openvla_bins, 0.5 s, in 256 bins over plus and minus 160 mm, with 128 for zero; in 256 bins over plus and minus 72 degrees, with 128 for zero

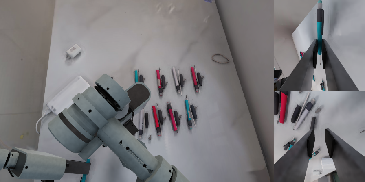R -46 89 522, -5 29 96, -77 60 -22, 24. L -150 218 492, 68 37 63, -71 13 69, 9. Camera 580, 2 -35 -94

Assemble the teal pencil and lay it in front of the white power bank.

134 123 139 120 139 152 70 128 128 128 128 128 128 0
